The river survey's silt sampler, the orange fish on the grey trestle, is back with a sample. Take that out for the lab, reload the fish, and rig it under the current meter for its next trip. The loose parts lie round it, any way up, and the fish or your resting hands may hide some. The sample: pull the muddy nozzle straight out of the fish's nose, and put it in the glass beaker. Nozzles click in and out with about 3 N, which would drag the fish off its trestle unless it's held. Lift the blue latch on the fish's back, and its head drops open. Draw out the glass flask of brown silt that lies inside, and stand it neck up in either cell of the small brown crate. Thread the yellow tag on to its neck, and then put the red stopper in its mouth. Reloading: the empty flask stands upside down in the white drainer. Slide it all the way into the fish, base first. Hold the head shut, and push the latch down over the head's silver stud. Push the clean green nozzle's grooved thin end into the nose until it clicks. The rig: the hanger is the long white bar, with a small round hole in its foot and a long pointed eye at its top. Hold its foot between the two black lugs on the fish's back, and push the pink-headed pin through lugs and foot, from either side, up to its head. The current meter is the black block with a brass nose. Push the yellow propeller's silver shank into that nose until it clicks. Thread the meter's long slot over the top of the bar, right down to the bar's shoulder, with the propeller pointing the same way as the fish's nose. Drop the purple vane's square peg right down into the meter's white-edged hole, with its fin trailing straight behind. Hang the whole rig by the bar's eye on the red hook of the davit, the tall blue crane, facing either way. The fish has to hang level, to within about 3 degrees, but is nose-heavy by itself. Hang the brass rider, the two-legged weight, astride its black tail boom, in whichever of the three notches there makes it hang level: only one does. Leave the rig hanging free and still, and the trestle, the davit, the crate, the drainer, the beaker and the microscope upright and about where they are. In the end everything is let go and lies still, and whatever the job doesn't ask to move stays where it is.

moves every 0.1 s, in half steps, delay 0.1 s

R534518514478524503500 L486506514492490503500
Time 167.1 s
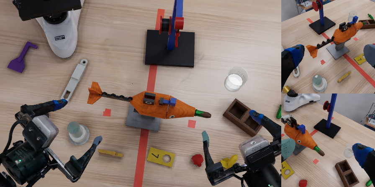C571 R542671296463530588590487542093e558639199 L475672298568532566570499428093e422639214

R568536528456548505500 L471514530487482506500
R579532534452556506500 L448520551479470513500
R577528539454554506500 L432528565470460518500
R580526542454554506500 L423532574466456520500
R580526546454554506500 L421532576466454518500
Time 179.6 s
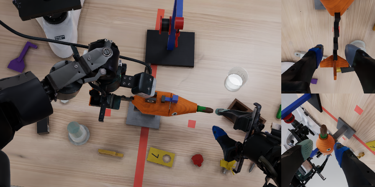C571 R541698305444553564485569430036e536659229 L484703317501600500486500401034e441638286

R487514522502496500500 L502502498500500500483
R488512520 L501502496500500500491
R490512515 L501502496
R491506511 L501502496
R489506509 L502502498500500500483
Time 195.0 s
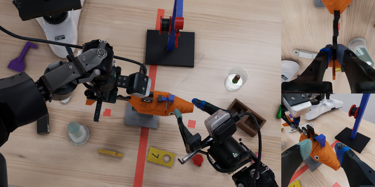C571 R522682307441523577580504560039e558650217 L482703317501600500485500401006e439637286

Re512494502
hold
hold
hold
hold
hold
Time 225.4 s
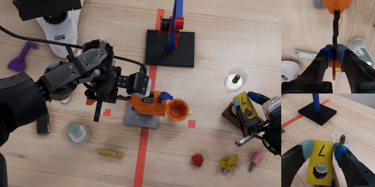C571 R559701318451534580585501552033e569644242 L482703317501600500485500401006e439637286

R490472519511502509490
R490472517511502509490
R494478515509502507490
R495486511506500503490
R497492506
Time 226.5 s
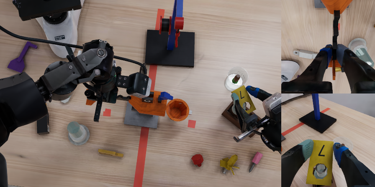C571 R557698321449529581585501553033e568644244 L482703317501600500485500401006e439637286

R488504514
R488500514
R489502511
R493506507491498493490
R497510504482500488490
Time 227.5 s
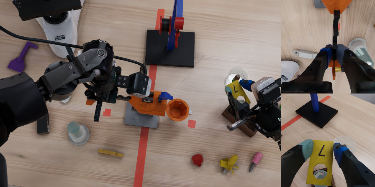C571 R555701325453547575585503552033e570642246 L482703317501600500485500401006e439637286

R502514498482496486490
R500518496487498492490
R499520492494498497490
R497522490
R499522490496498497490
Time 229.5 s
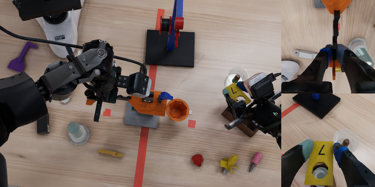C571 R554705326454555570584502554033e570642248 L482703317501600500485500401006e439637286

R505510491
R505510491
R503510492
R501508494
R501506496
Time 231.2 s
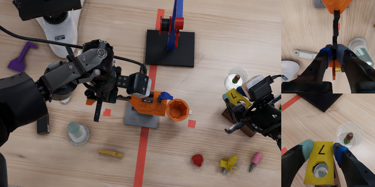C571 R555707322456561565584502554033e572640246 L482703317501600500485500401006e439637286

R498444518511504507490
R498444516511502507490
R498456516509502507490
R500468516509502505490
R496474517509502505490
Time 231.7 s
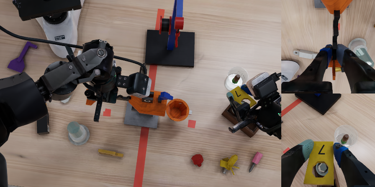C571 R555701322457561567584502554033e575638243 L482703317501600500485500401006e439637286

R494476517509502507490
R494476517509502507490
R494476519509502507490
R496482513507500505490
R497488508
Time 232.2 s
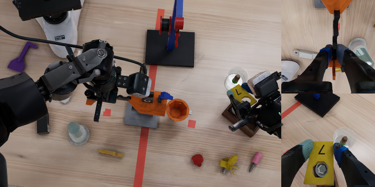C571 R555700323456559568585502553033e575638243 L482703317501600500485500401006e439637286

R499492506
R499494504
hold
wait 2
R515502506490528499490
R530502512480556500490
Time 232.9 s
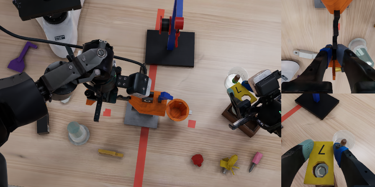C571 R557698325462559571589503545033e574638243 L482703317501600500485500401006e439637286

R519524508471570494490
R502550502464574486490
R478534501479542497490
R466510504495506507490
R494502501
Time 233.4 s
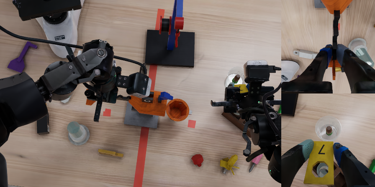C571 R558704327497573568600503502033e571642244 L482703317501600500485500401006e439637286

R504502500
R504504498
R504504498
R504504498
hold
hold
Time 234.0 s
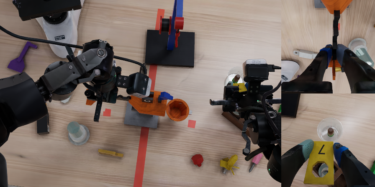C571 R559704327497573568600502501033e571642244 L482703317501600500485500401006e439637286

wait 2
R500508498
R502516498502500498490
R504518498
R498518498
R496518499502500500490
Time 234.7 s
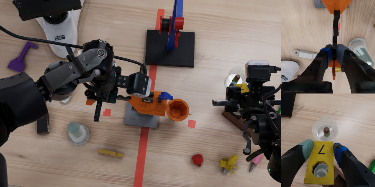C571 R561706327499573568600501500033e570643244 L482703317501600500485500401006e439637286

R496516500
R497510492
R500502488
R500500484
R502500484
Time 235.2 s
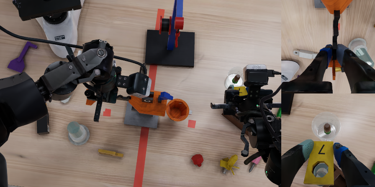C571 R560708326498573569600501501033e569644243 L482703317501600500485500401006e439637286

R499500488512502500490
R499498494522502501490
R497500492522500501490
R499500494524500499490
R499500494524500501490
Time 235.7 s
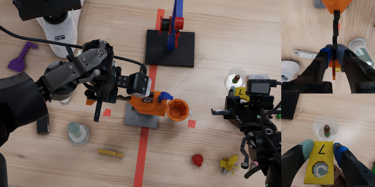C571 R561706325499559581600501500033e569645240 L482703317501600500485500401006e439637286

R495502493522500501490
R497502494522500501490
R495502495522500501490
R498504496522500501490
R497506494520500501490
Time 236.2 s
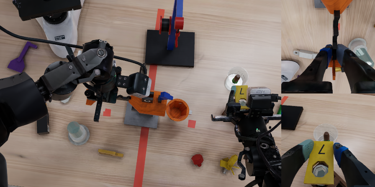C571 R561704325498541591600502501033e566648238 L482703317501600500485500401006e439637286

R499506494518502500490
R499508494518502500490
R497518494510500501490
R498528496
R497530494494500499490
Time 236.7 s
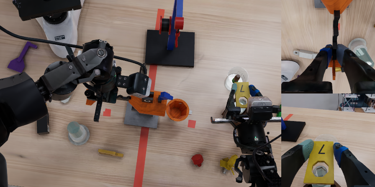C571 R561702326498521598600503502033e561651240 L482703317501600500485500401006e439637286

R495532493494500497490
R497536492494500497490
R497532492492500499490
R497526490492500499490
R497522490492500497490
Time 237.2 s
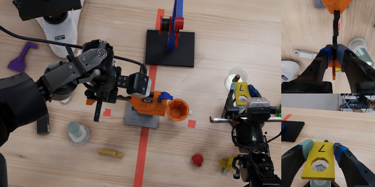C571 R561704327498520598600503501033e558652243 L482703317501600500485500401006e439637286

R497520488492500497490
R497520488492498497490
R497520488492498499490
R497520488492498499490
R499520490492500499490
R497518490492500499490
R497518490492498499490
R497518490492498499490
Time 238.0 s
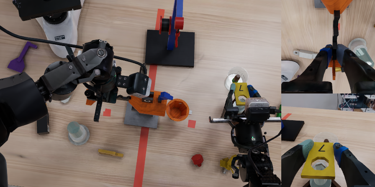C571 R561705327499520598600503501033e557652243 L482703317501600500485500401006e439637286

R499518490492500499490
R499518490494500499490
R497516490494498499490
R497516490492498499490
R497516490492498499490
R497514490
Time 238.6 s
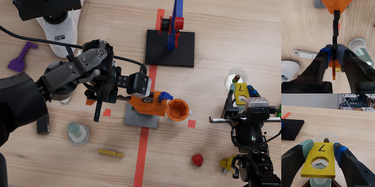C571 R561705327498521598600503501033e558652243 L482703317501600500485500401006e439637286

R497514490
R497514490
R497514490
R497514490
R497512492
R497512492
R497512492
R497512492
R497512492
R497512492
R497512492
R497512492
R497512492
R497512492
R501498494496500499490
R503482494
R503468496502500500490
R504458501506502501490
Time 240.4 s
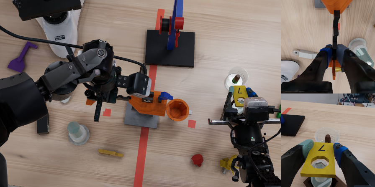C571 R560706325497527596600502502033e560651240 L482703317501600500485500401006e439637286

R507446511510502501490
R506442513512500502490
R507458511510502501490
R507472509508502499490
R505480507508502501490
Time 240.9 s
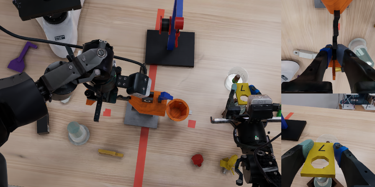C571 R560700325498526596600502502033e564649237 L482703317501600500485500401006e439637286

R503478510510502501490
R503478510508502501490
R503478512508500501490
R503484508506500501490
R503490506
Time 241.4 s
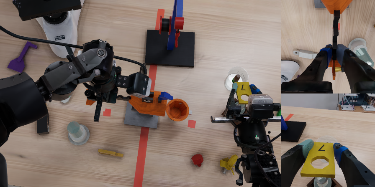C571 R560699325498524597600502501033e565649237 L482703317501600500485500401006e439637286

R502494504
hold
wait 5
R476488489504488501490 L500500500500500500518
R455478477509476505490 L500500500500500500518
R424464457513460508490 L498472500500500500513
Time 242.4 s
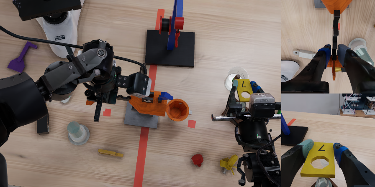C571 R559695326494520598600504505033e566648236 L482703317501600500485500401016e439637286

R406460441513450510490 L498444500
R395452435516442512490 L503430506
R393448433516440512490 L505432505
R391446433518440512490 L506440499510500485500e462462503
R391442435518440514490 L505442495517500472500e440466485
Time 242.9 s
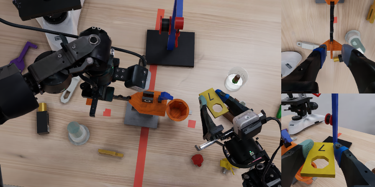C571 R531680311444499583582509556033e571643232 L482688318505600502486503401023e432632285

R389442435518440514490 L500438486525506461500
R390436439522442515490 L510430481532512452500
R394438445520444514490e488512518 L508438469539526445500
R401442448518448514490 L509448461547542440500
R425452463516462512490 L504466451544548446500
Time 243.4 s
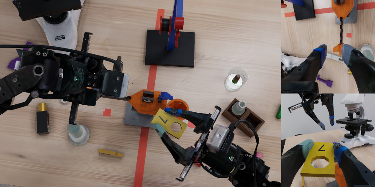C571 R505666296412481543543505590033e571643235 L484672314551581528479543412023e414625272

R444464473511472511490 L504474453542546450500
R468482484507484505490 L503478461542542450500
R485492494502494502490 L498480464542542450500
R494498497e506492513 L498484464542544452500
R495500495e508492513 L498484464544544452500
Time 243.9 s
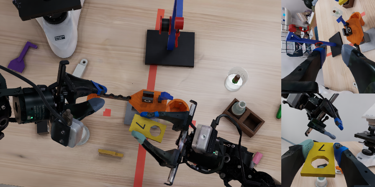C571 R498662293409475532532502595033e569645238 L486663305589539525479582446023e405620258

R498500496 L506488467544550462500
L514494470543554472500
L523498477538554483500
L528506478535554494500
L524504485528542499500
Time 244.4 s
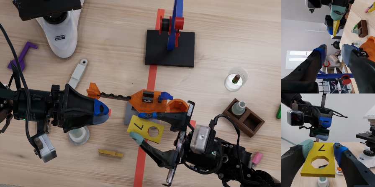C571 R498661292408475531531502595033e570644240 L489661294597512481487599493023e410628264

L519504490520532500500
Re503494512 L509502493510516499500
Re503494510 L504500500
hold
hold
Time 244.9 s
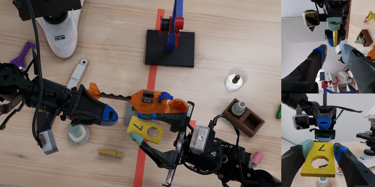C571 R497662292408475531531502595033e571643241 L492662293594513469487599503023e414632269

hold
L517502494
L531504490500502500500
L534502486
L529502488498502500500
L517502492
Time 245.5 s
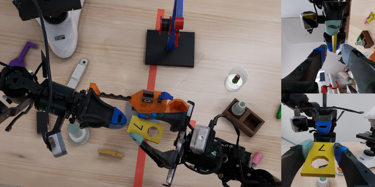C571 R497662292408475531531502595033e571643241 L497663291594513469487599503023e415633269

L515502492
L515502494
L517500494
L515502494
L515502492
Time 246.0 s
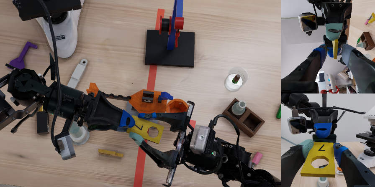C571 R497662292408475531531502595033e571643241 L500663290594513468487599503023e416634270

L515502492e508514497
L509500495498502500476e505512495
L504498500498500498476
L502498500500500500490
hold
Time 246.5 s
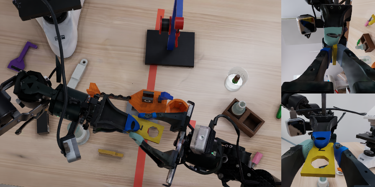C571 R498661292408475531531502595033e571643241 L502664289594514468486599503005e417636270

hold
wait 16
L481486510504500500496
L461474523508498499496
R500502500500500500514 L431456541514496500496
R508510501500502498514 L405444560519494504496
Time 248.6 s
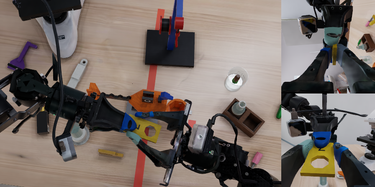C571 R495658292409470528529500596035e571643241 L498660289593513465487599504004e415633269

R540530497495504493511 L383440577525488509496
R545520486498502496500 L397448559524494511496
R548520482 L409494528522504530496
R548520480 L414534509520508548496
R529512488 L424566489518512562496
